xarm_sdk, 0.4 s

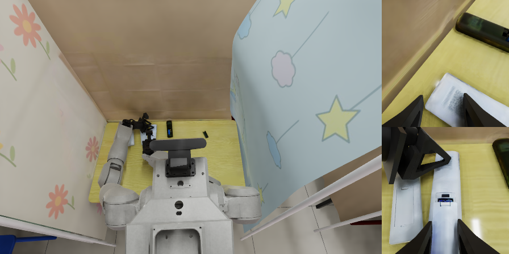R 568 245 55, 79 7 -61, 3 -100 -7, 27. L 711 262 22, 35 -70 -63, -86 -50 8, 42. Camera -174 -44 1372, 54 1 -84, -3 -100 -3
right.set_servo_cartesian([568.0, 244.8, 55.3, -173.1, -52.4, -3.5])
right.set_gripper_position(257)
left.set_servo_cartesian([710.8, 262.5, 22.4, 172.8, -51.0, -54.3])
left.set_gripper_position(398)

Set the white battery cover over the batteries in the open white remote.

right.set_servo_cartesian([569.1, 248.9, 55.7, -173.3, -52.3, -3.6])
right.set_gripper_position(233)
left.set_servo_cartesian([708.0, 262.4, 19.6, 172.1, -50.4, -54.0])
left.set_gripper_position(384)
